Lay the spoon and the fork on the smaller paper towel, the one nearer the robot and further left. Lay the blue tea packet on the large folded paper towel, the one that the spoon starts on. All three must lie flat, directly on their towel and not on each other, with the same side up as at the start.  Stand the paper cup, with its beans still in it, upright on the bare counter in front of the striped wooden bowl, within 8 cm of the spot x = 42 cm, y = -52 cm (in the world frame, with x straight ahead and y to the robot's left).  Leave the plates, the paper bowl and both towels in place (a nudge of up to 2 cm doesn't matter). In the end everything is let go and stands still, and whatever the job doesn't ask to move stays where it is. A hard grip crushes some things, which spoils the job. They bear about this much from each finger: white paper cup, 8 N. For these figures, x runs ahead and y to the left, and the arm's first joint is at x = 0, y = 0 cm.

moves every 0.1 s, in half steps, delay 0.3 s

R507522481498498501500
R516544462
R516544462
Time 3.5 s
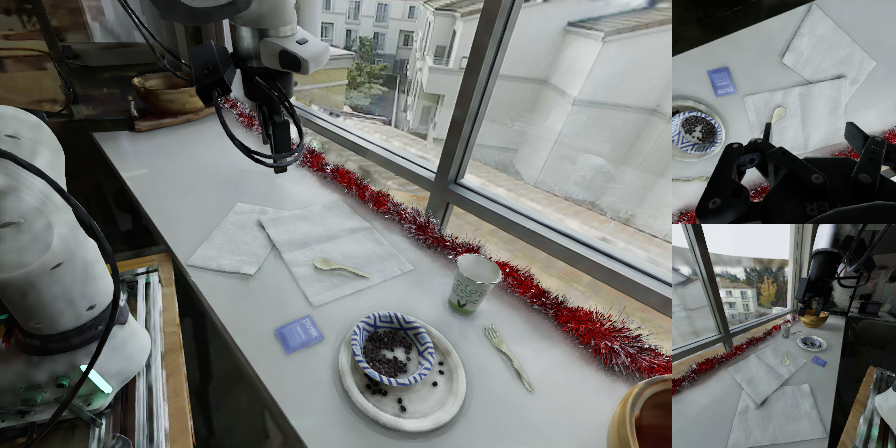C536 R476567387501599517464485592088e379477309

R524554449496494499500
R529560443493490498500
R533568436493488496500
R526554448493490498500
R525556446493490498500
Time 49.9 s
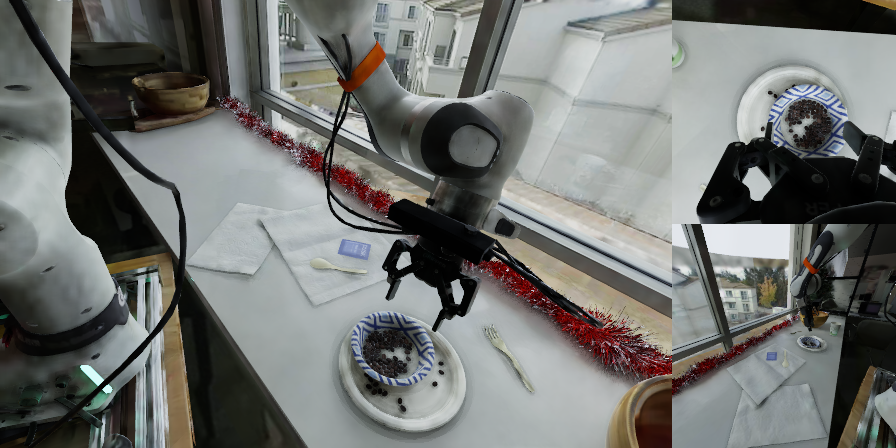C536 R535610341469591473434500575069e457483344

R479516575501554529500
R479516575497554532500
R477514576496552535500
R477514576494552535500
R477514576493550538500
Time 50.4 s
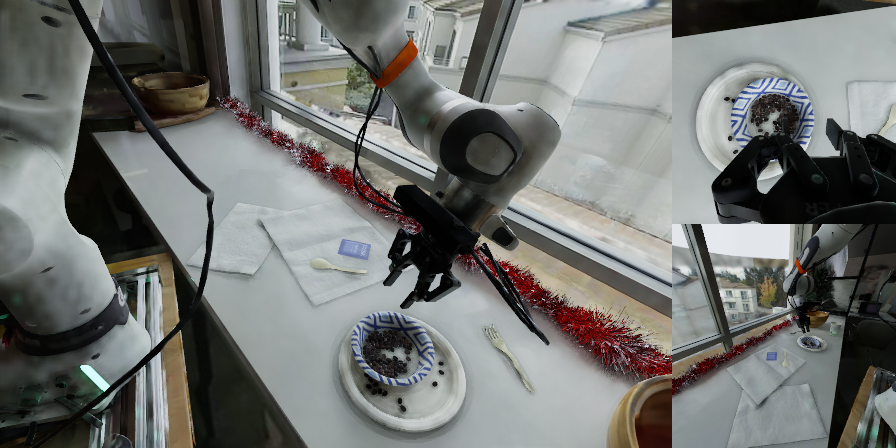C536 R532611355451587490461489591050e464489346

R477514576491548540500
R479514575491548540500
R480514577490546543500
R479512575489544545500
R479514575485542548500
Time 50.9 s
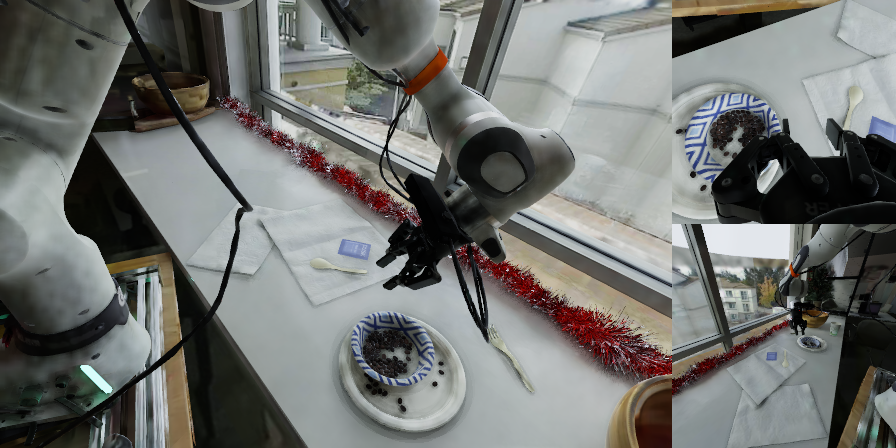C536 R528613367437577504489485598050e471496348

R479518575484540549500
R478530578483536547500
R476542580484532545500
R481538567486524538500
R482546551490514528500
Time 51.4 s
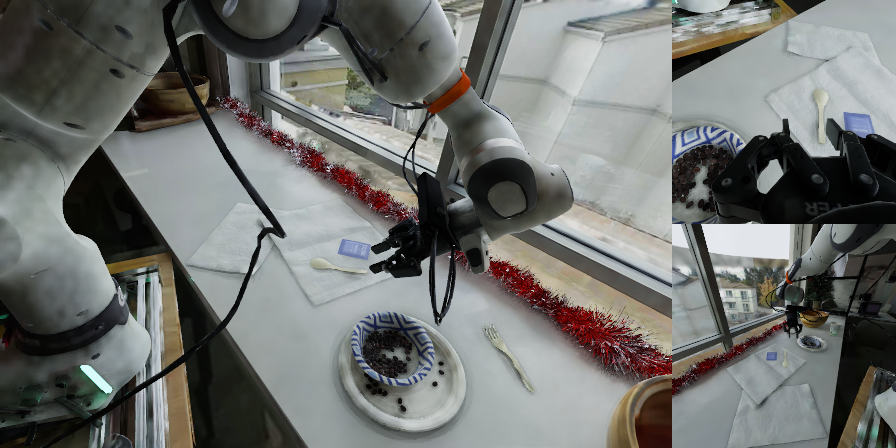C536 R525615380424562519517490598050e479507350

R486546538492508521500
R488542529495506516500
R489538526494504514500
R490532522495504512500
R491524519495504510500
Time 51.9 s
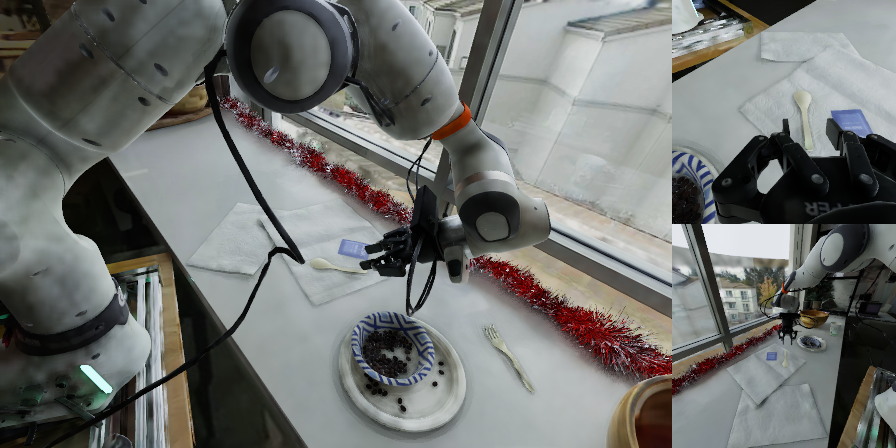C536 R522625389419554524527496596050e484517352

R493522517495504510500
R494522514494504508500
R494524514494504508500
R493526512494504508500
R493526512494504508500
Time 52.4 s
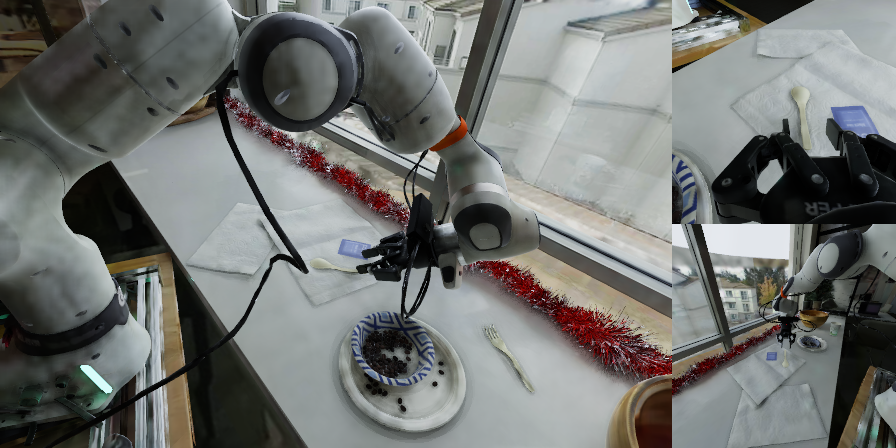C536 R522629391418552524527496596050e485521352

R493524512495504510500
R493518512495504510500
R493512512494504508500
R493508511494504508500
R493504511494504508500
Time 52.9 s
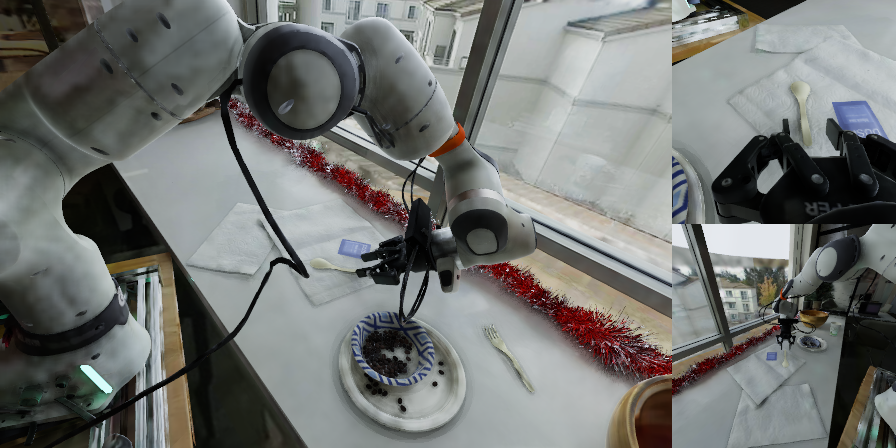C536 R522632391418552524527497596050e486523353

R493504511494504508500
R492504509494504508500
R492504509496502507500
R495502504498502507500
hold
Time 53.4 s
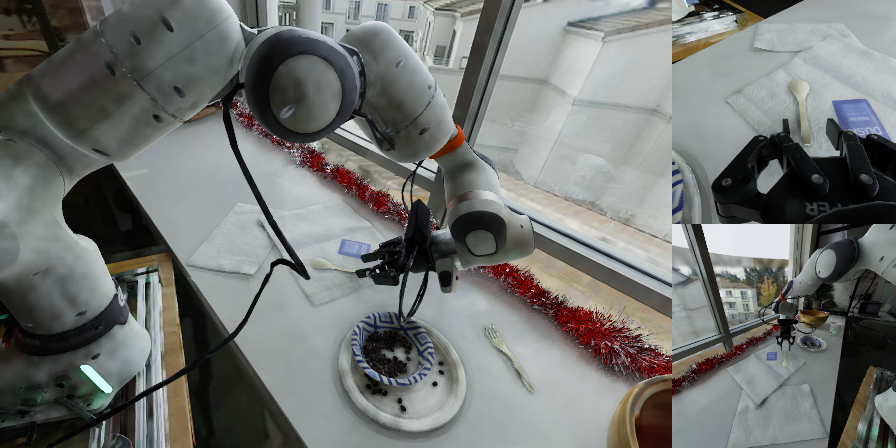C536 R521633392418552524527498596050e486524353

R499496496
R499494496
R499494498
R498496501
hold
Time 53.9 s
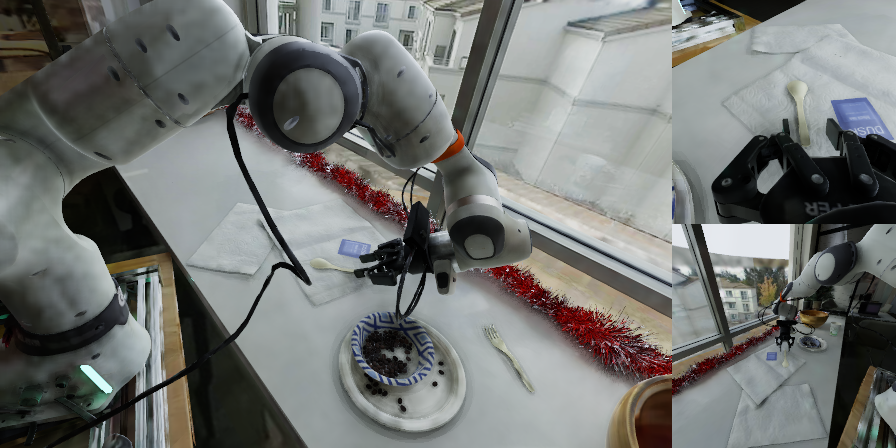C536 R521634393417550525529500596050e487526353

hold
hold
hold
hold
R499506498500498500484
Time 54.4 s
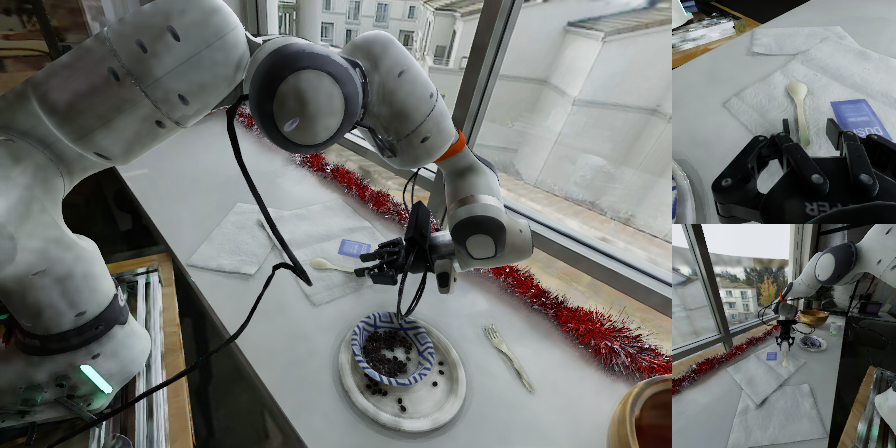C536 R521633393417550525529500596050e487526352

R499512498500496500484
R501514498500496500487
R501518498
R501520498
R503518497
R503516497
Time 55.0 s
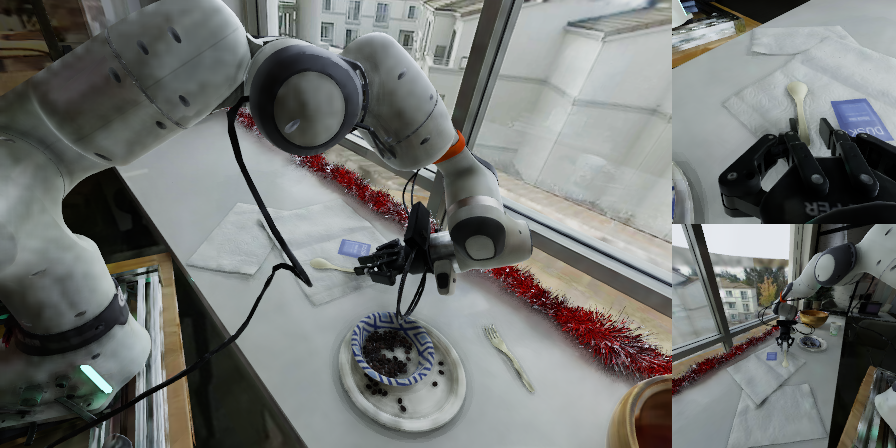C536 R521634393417549525528500596034e487527352

R503512497
R503510497
R504508499
R504506499
R503506497
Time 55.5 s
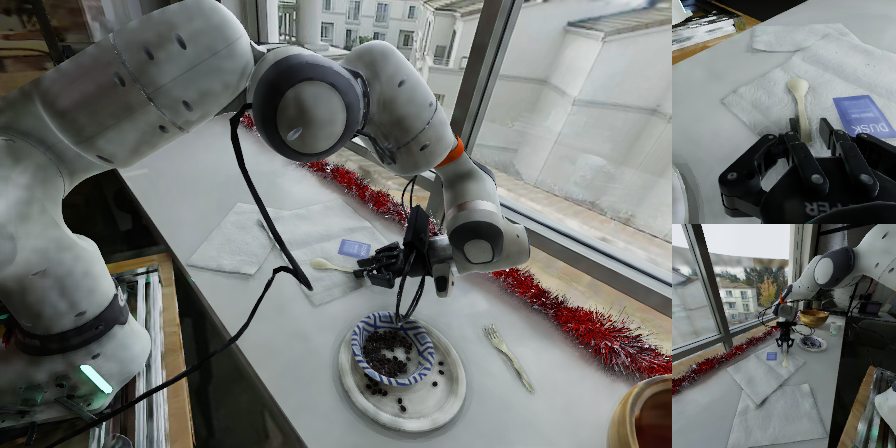C536 R521636393416549525528500596034e488529353

R503506497
R503506497
R501504496
R501504496
R499502496
hold
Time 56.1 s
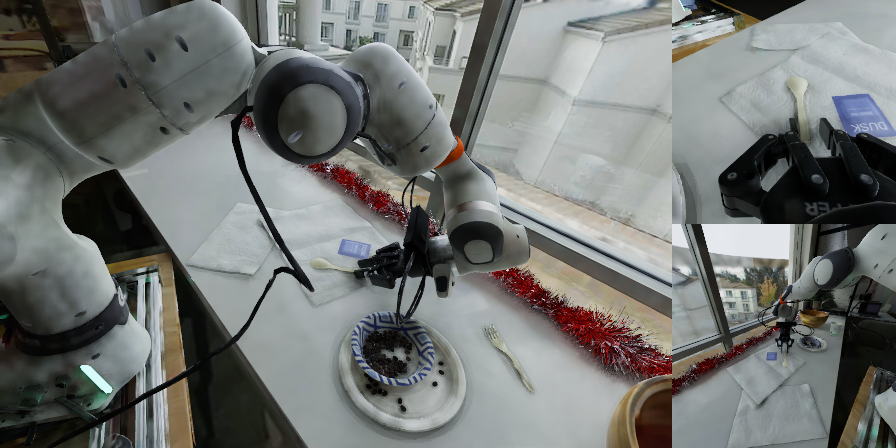C536 R521636393417550524528500596034e488530353

hold
R499498498500498500466
R499498498500500500466
R500498500500500500469
R500498500500500500480
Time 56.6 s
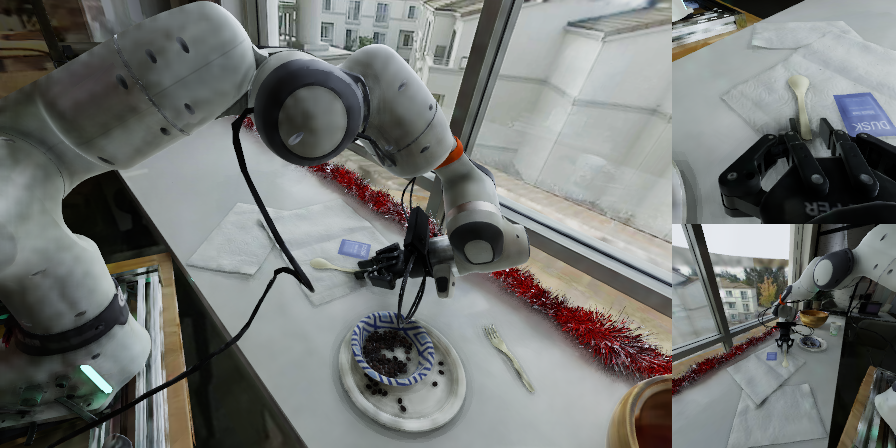C536 R521637393417550523527500596025e488530353

R500498500500500500488
R500498500500500500488
R500498500500500500488
hold
R500500500
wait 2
R500488500
R500476500
R500454500
R499434498
R499426498
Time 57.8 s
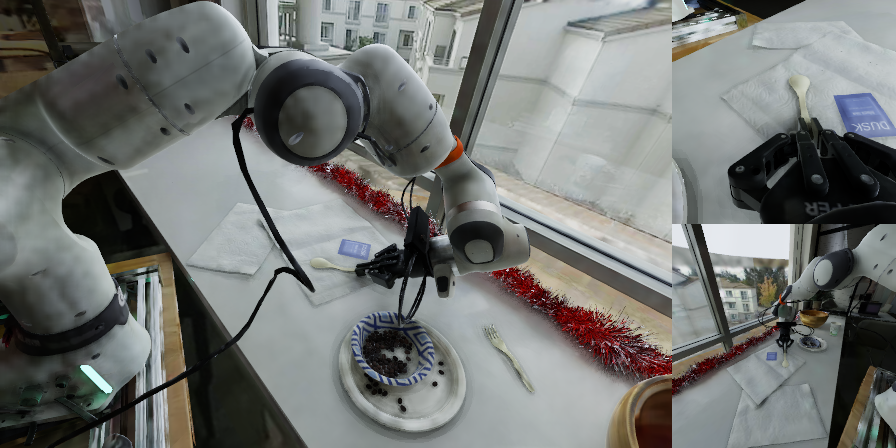C536 R521636393416550523527500596012e487529353

R497428497
R492450494
R488472493496504501490
R487488491494504502490
R487494491494504502490
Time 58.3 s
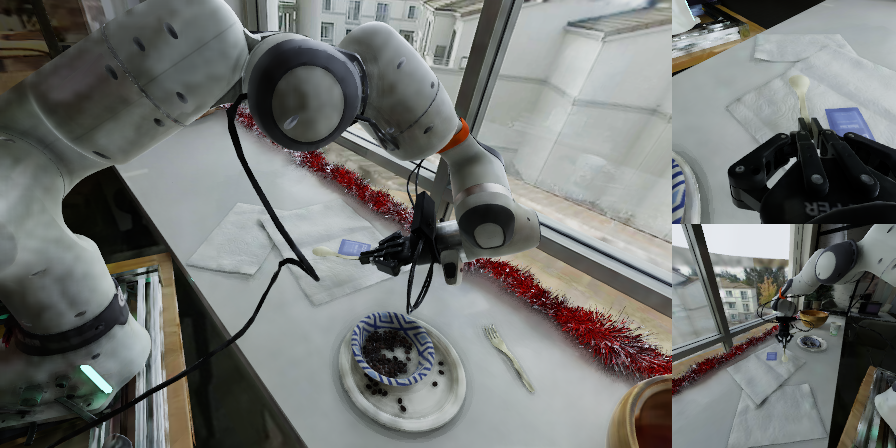C536 R523625394417550523525497597012e486525352

R488496493494504502490
R490494495494504502490
R493494496496504499490
R498494499
hold
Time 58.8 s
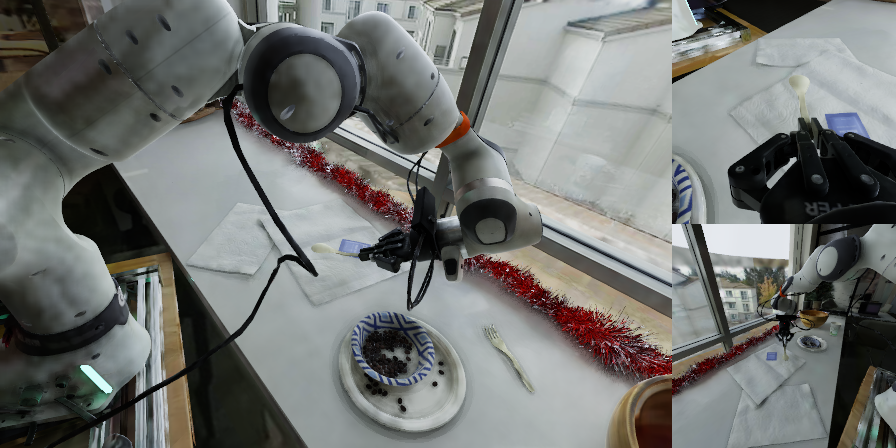C536 R521625393416549523526499597012e486522352

hold
R502506501
R501508502
R501506502
R501504502
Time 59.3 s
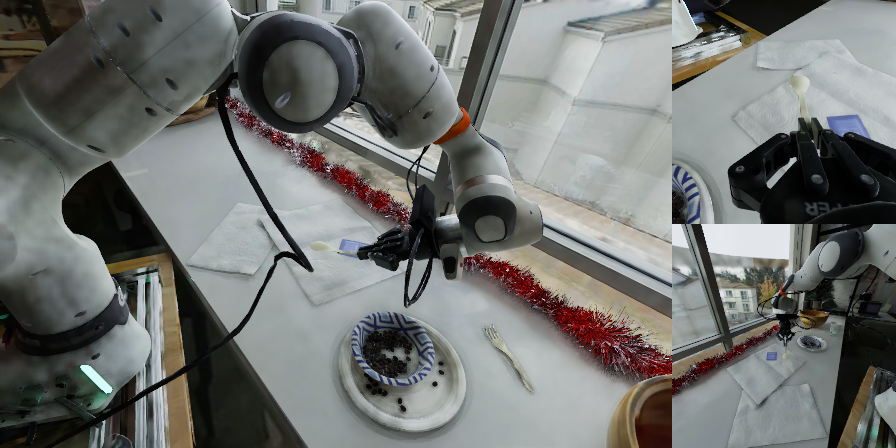C536 R521623392417550524527500596012e485521352

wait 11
R497490503508498500490
R492480507516496497490
R482466510529492493490
R473450514541490492490
R463440517551490489490
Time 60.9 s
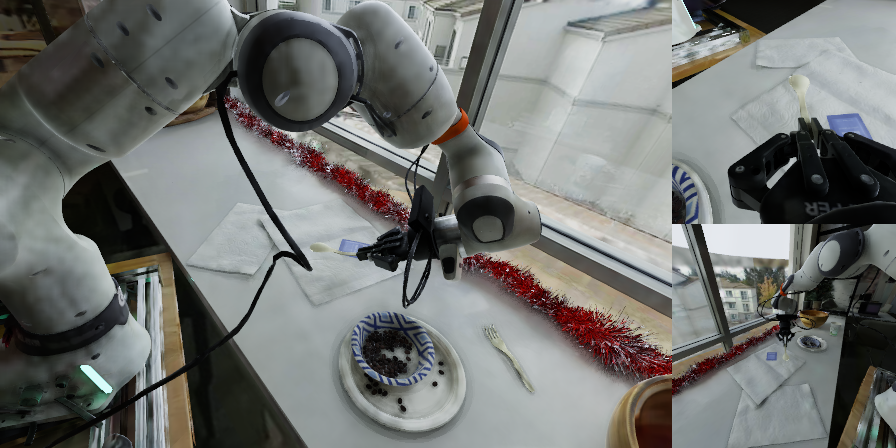C536 R521624393417550523526499596012e485519352

R458436521555492489490
R453436523557494487490
R448440522559494486490
R443446526558494484490
R437450527557494483490
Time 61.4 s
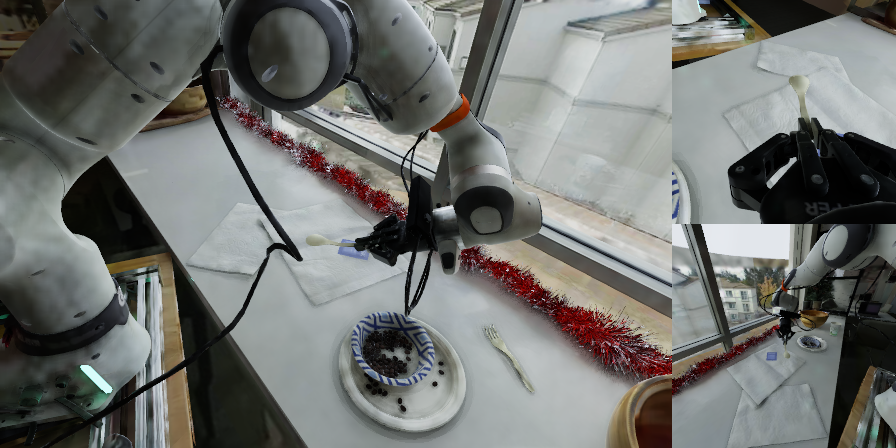C536 R517615395418549530516469594012e481511349

R433456529557494481490
R432462529555494481490
R429468528554496479490
R427474528554496477490
R427480528555496475490
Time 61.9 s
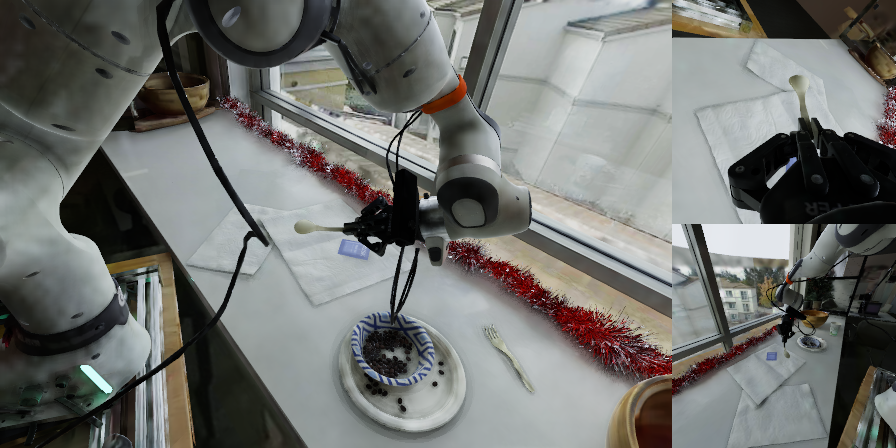C536 R510609398420546539506442581012e477502346

R427484528553496474490
R427486528553496474490
R429488528552496472490
R431488527551496470490
R430488525551496468490
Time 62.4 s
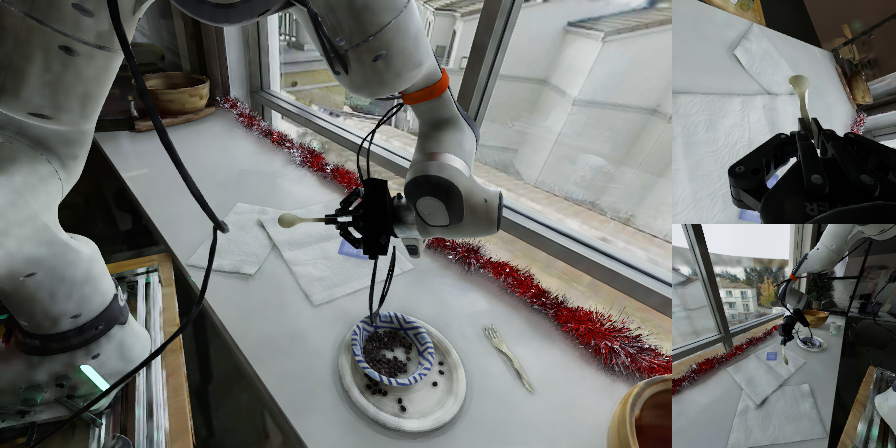C536 R498608404425543549490418557012e470493343

R430488525549498468490
R432488525548498466490
R432488525548498465490
R434488524547498463490
R434488524545498461490
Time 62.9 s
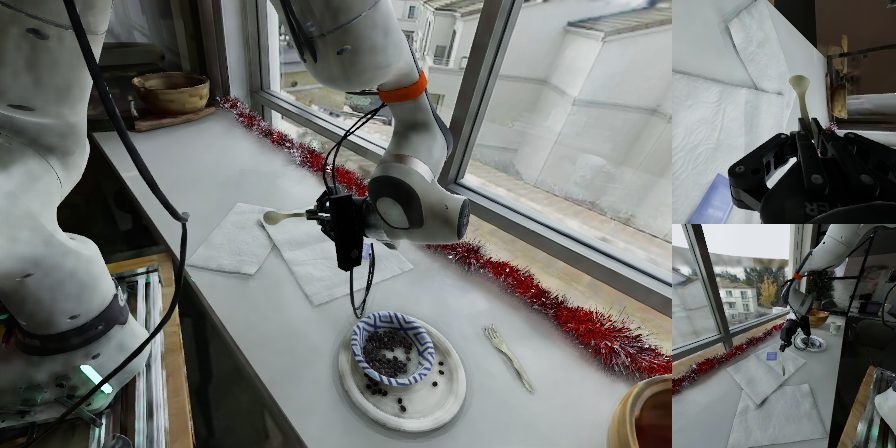C536 R488608409430540558472409530012e465488341

R434490524545498461490
R434490522544498459490
R436490522543498457490
R435492520542498458490
R437492519541500456490
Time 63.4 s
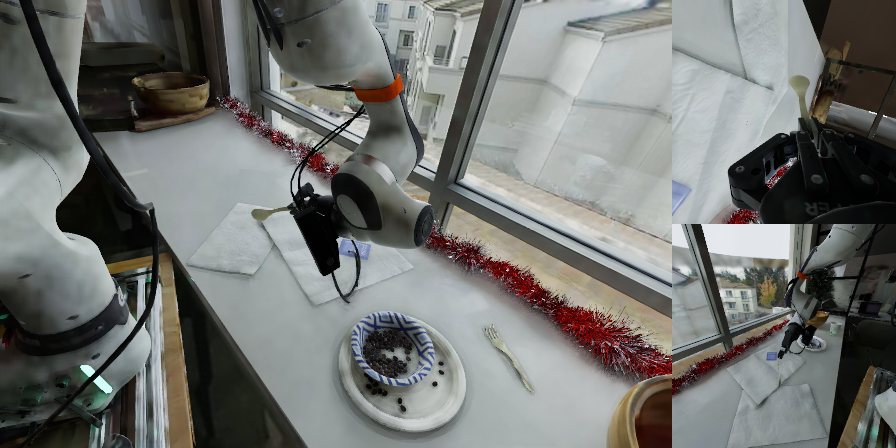C536 R478608413435538566454411505012e460484341

R437492519539500455490
R437492519538500453490
R437494519536500453490
R439494519535500452490
R440500516535500450490
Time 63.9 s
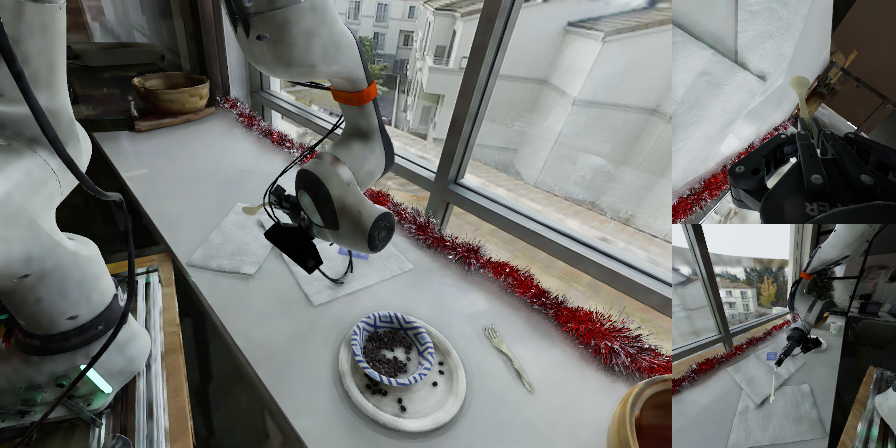C536 R467608419443535575432429481012e455480341

R440504516532500448490
R444514515530500449490
R448520514529500449490
R461516508519500461490
R470522505515500468490
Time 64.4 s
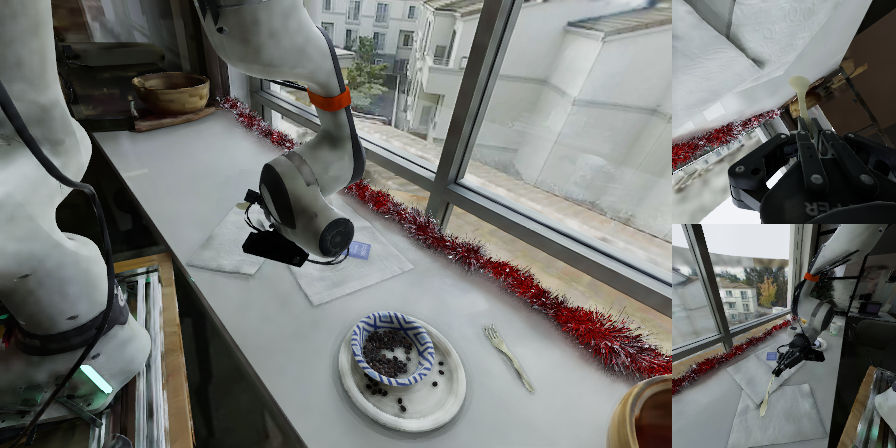C536 R458609423451532581417454469012e451478342

R480524504513500473490
R485524505510500478490
R487526504506500486490
R489528503503502491490
R489528503502502493490
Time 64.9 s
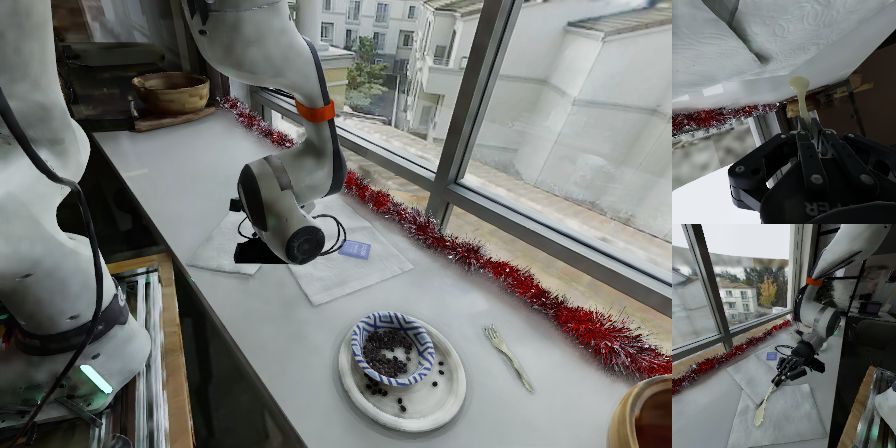C536 R453613424457532584410475463012e451479343

R491528505503502495490
R494528506
R498524507
R500522506
R502516506
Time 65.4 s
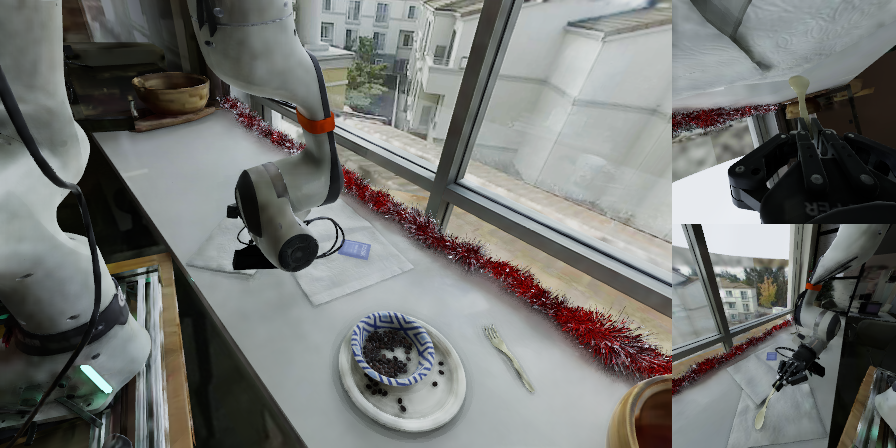C536 R451616423457532584410477463012e454481344

R502512506
R502510506
R502508506
R501508504
R499506504
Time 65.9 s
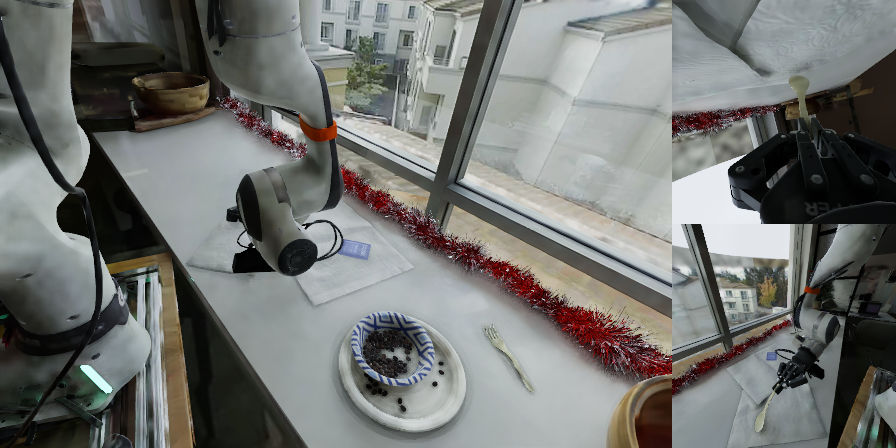C536 R451617424457532584410477463012e456482344

R497504503
R497502503
hold
hold
hold
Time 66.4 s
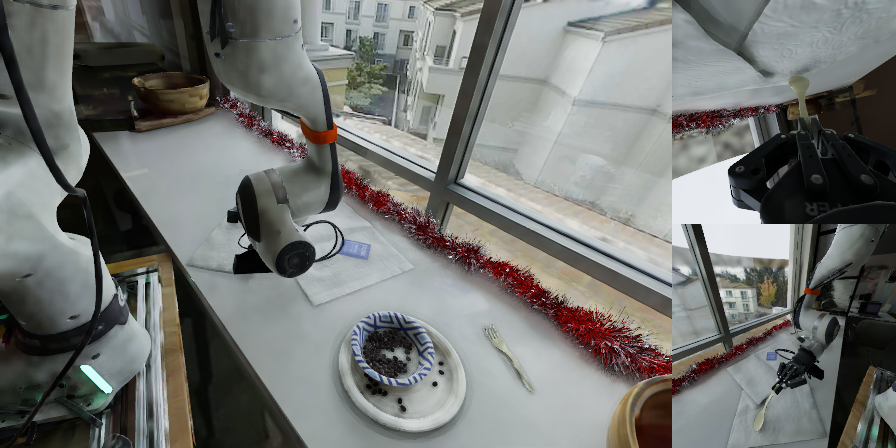C536 R452618424459532585409478464012e457482344

hold
hold
R499502498498500501514
R499502498498500501507
R499502498498500501507
hold
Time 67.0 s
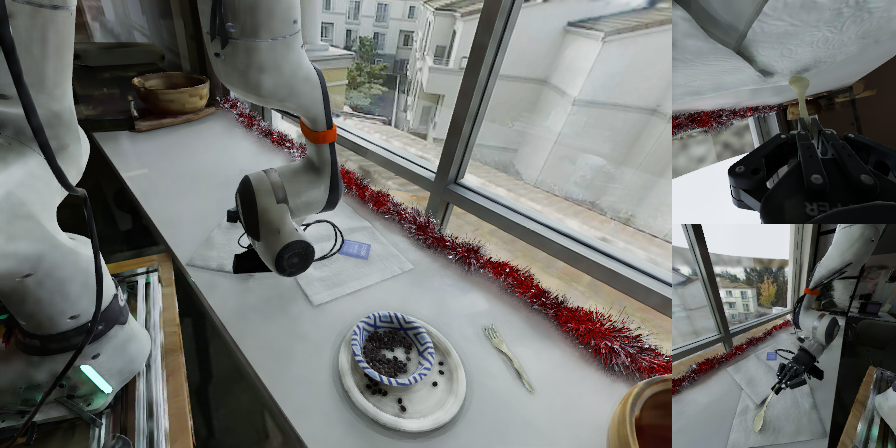C536 R452619424458532585409479464016e457482344

R500496500
R500496500
R500496500
R500496500
R500496500
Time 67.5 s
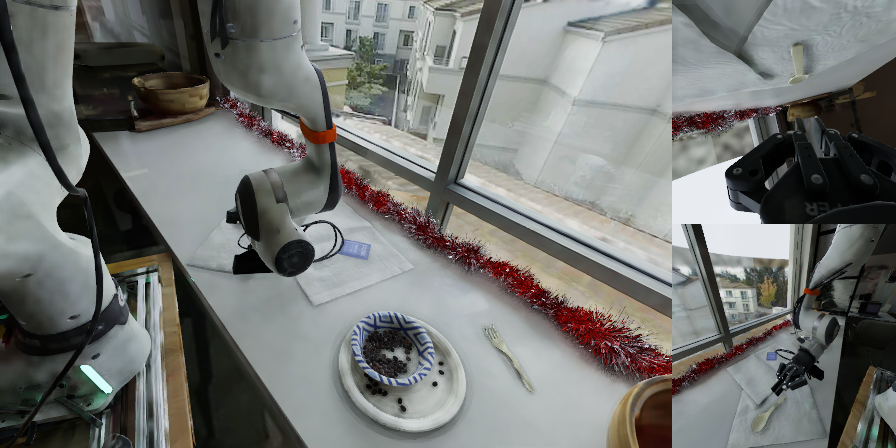C536 R452619424458533585409478464018e457482345

R500496500
R500496500
R500496500
R500496500
R500496500
R500496500
R500496500
R500496500
R500496500
R500496500
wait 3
R523478487497500497500
R544458472494500495500
R566454457487498491500
R581456444482498489500
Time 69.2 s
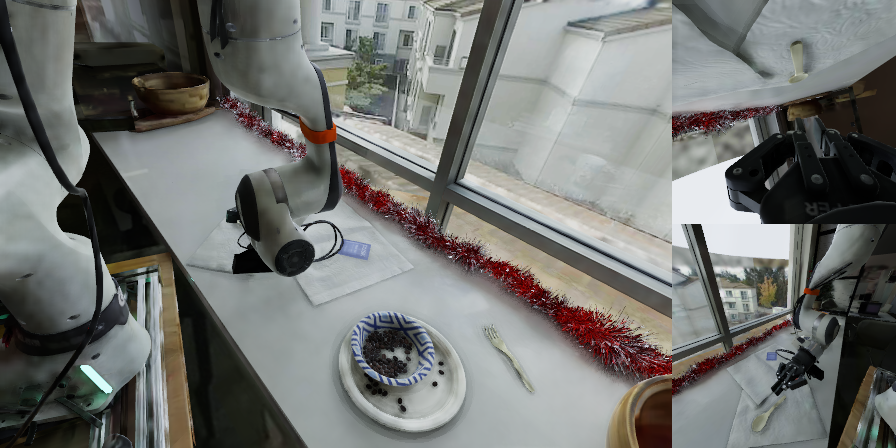C536 R452618424459532585409478464018e455481344

R586464438477498486500
R565478451480498489500
R565494451478498488500
R568508450475498487500
R581516444473498485500
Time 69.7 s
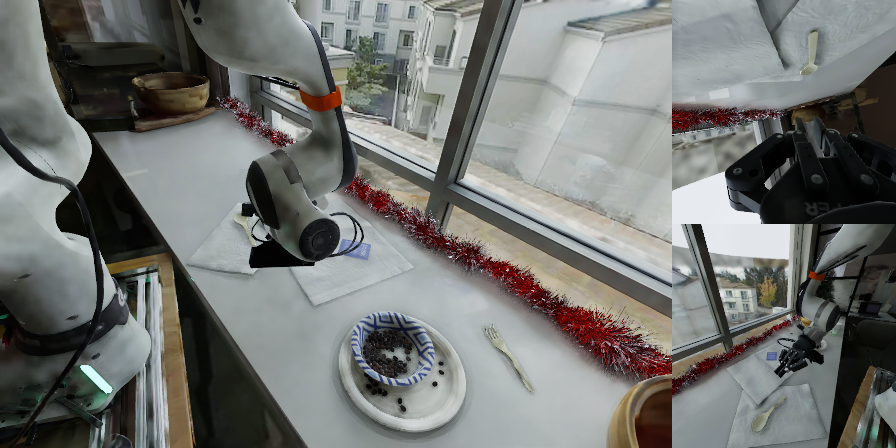C536 R465610417460542582408480466018e446476340

R570516454478500488500
R575516452478500488540
R579518449476498489540
R587518442473498487540
R573516453478498490540
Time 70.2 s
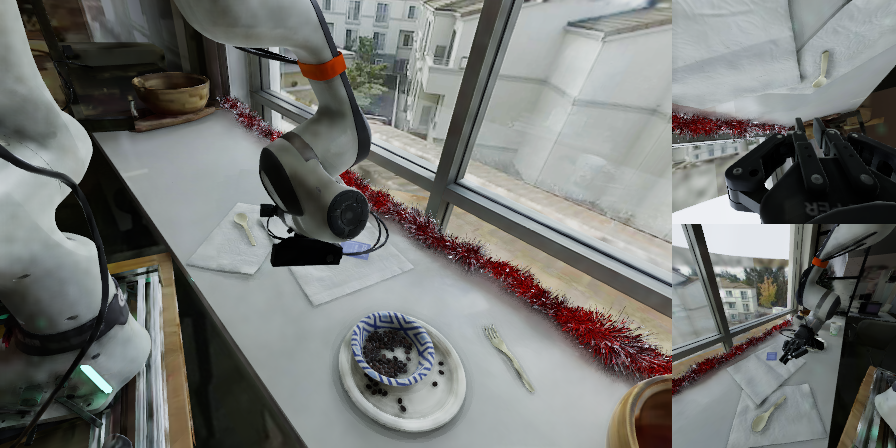C536 R477610409464556574407482468026e441473338

R577516451478498488540
R580518448476498489537
R589520443473498487527
R576518454478500490518
R578520453478500490508
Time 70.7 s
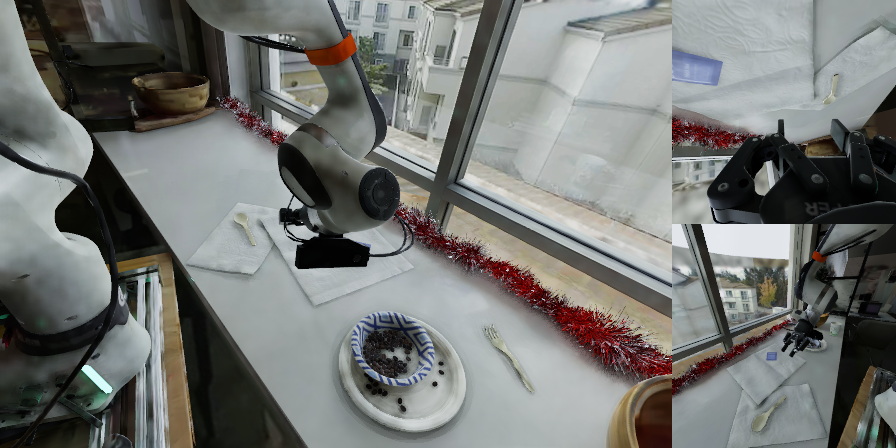C536 R490611401467568565406484470074e441473337

R581524450478498488500
R591526443473498487500
R576526456478498490500
R580528455478498490500
R584530453476498491500
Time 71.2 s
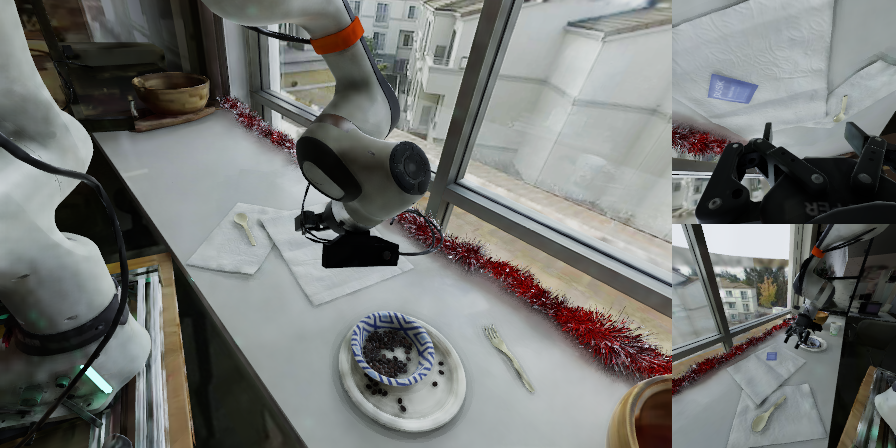C536 R501611393472578556405486471088e442473336

R594532446474496489500
R579530457479498492500
R583532458478498490500
R587534455476498491500
R595534448473496487500
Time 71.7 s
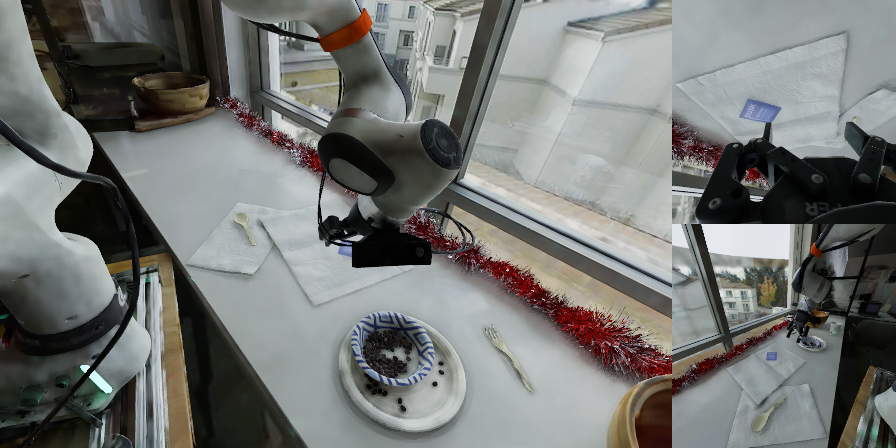C536 R514612385477586545404489473088e445474336

R580532459478496490500
R583532458478496490500
R587532455476496491500
R597534449474496489500
R582532460478498490500
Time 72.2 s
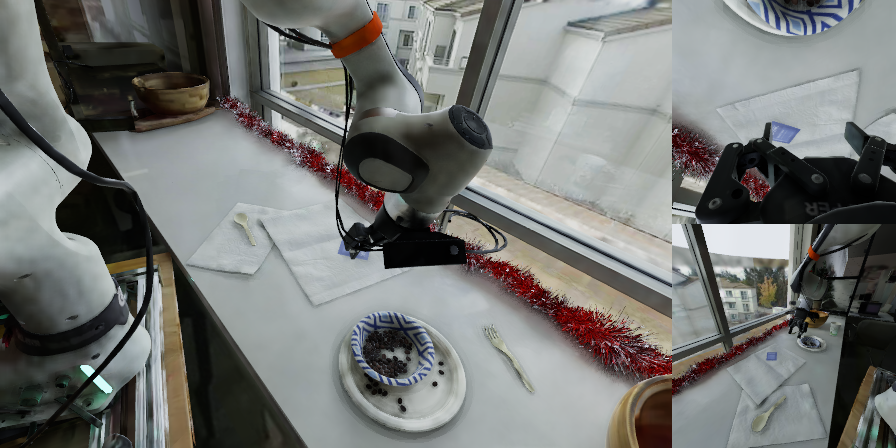C536 R527613377482593533404491473088e449476337

R585534457478498490500
R588534454476498489500
R599534447473496487500
R583532458478496490500
R585534457476496491500
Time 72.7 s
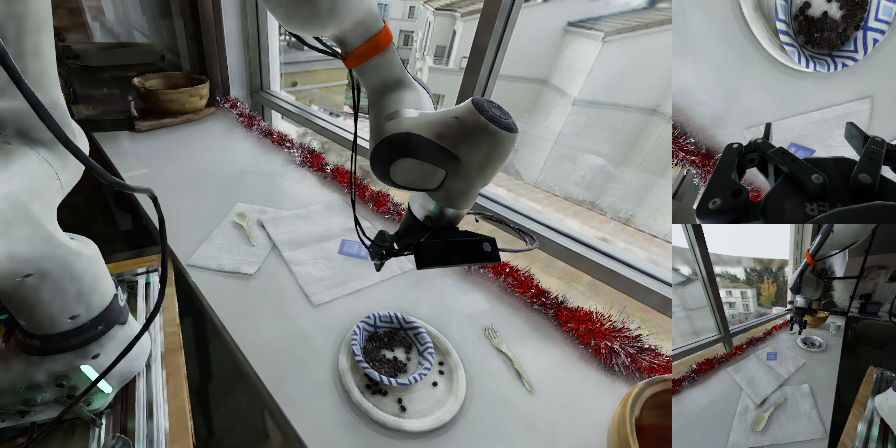C536 R539614369488597520404494474088e454479338

R590536454476496491500
R599536449471496488500
R585534457478496490500
R587536457476496491500
R592536453474496489500
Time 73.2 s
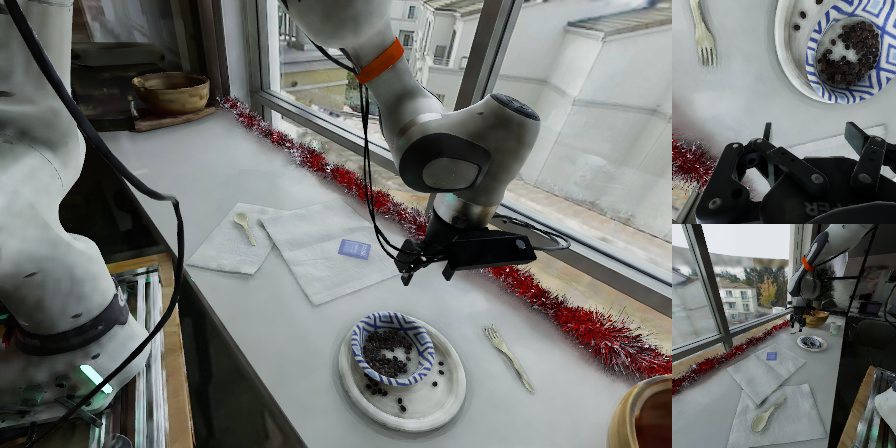C536 R552615361494600506404496474088e459483340

R601534446471496488500
R585534457476496491500
R587534457481496493500
R590536452484496495500
R598534445482496495500
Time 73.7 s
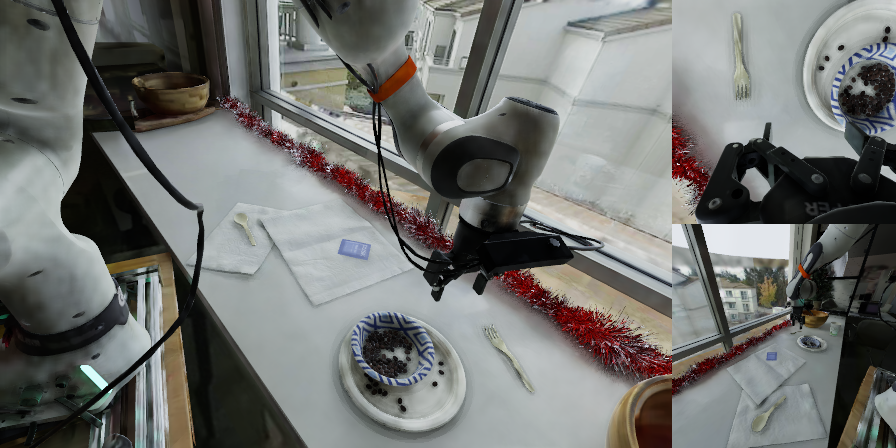C536 R566616353501600492404499474088e465488342

R582534452485496498500
R582544452487496500500
R582554452492496502500
R588562446492496502500
R573558453495494504500
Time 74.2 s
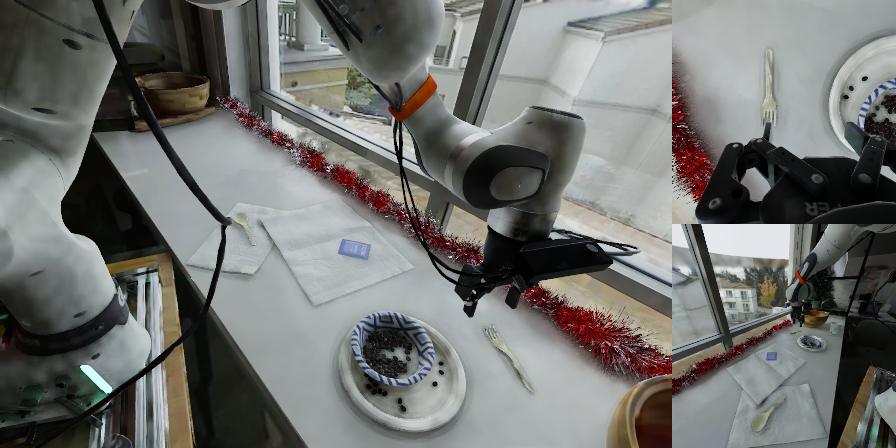C536 R579617347505599486404501474088e472495343

R556572464495492506500
R541580477497492505500
R531584486497492505500
R526580490499490504500
R525572492499490504500
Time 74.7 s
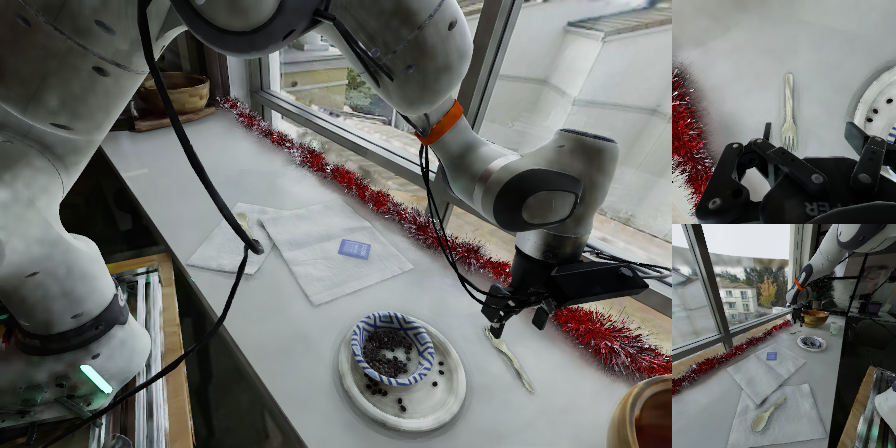C536 R589623340505599484403501476088e479504343

R523558493501492502500
R519552494501492502500
R517550495501492502500
R515550495502492501500
R513550496502492501500
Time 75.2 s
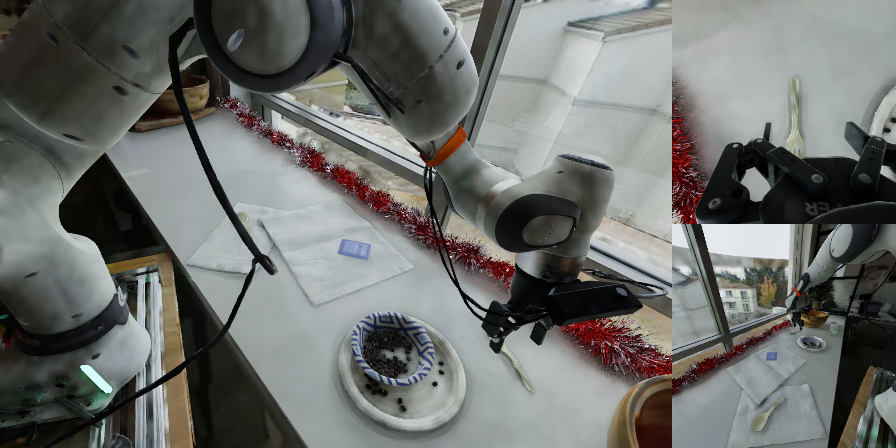C536 R590631339504598482403500476088e483510343

R513552496502492499500
R514550498502492499500
R514544498502492499500
R514540498502492499500
R514534498502492499500
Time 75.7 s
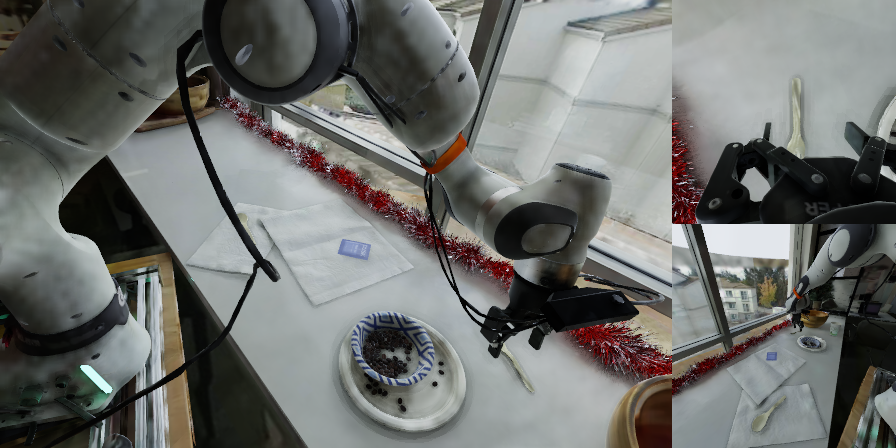C536 R590634339504598482403499476088e484512343

R514532498502492499500
R511532497502492499500
R511532497502492501500
R511530497502492501500
R510522497
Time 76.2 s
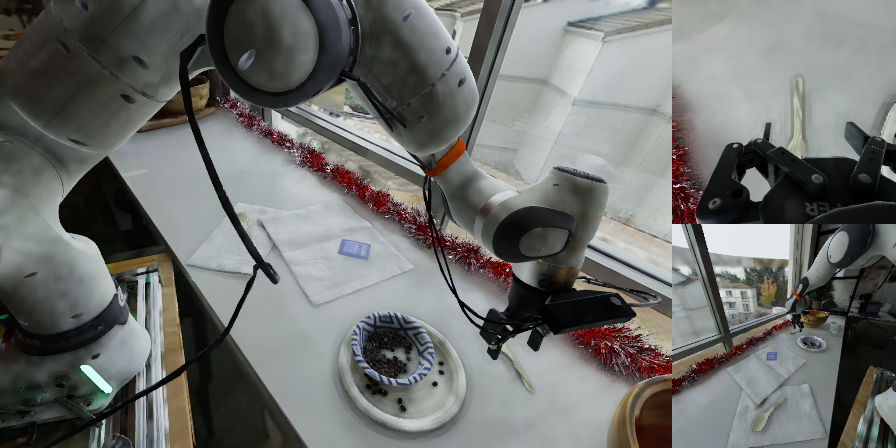C536 R591636339504598483403500475088e485514343

R508512498
R502502501
R501496504
R499494504
R496494501
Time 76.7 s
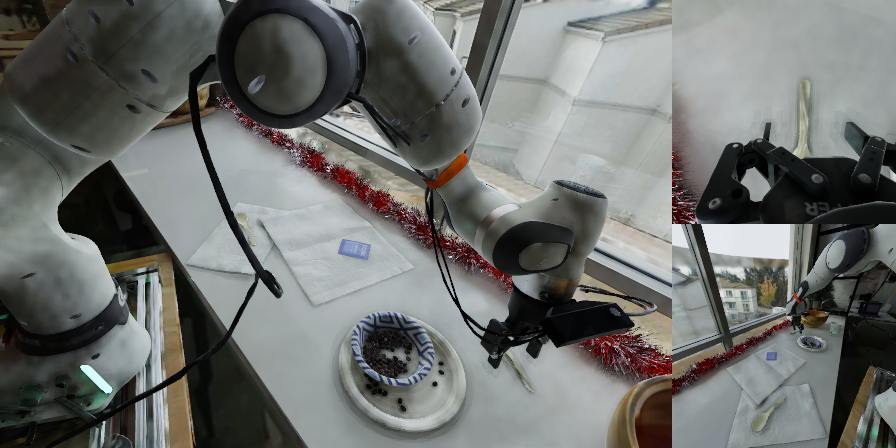C536 R592640338504599483404499472088e486517342

R494496500
R494498500
R494498500
R494498500
R494498500
R494498500
R494498500
R494498500
R493498498
R493498498
R494496500
R496496499
R496496499
hold
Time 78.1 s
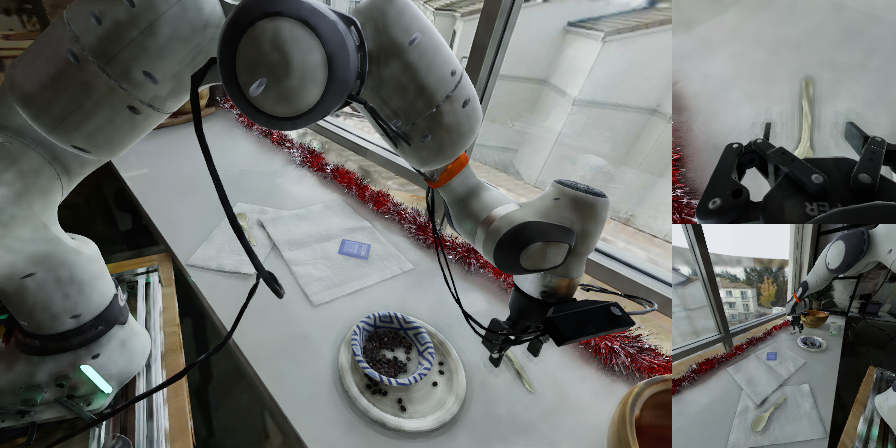C536 R592639338504599484404500472088e486517342

hold
hold
hold
hold
hold
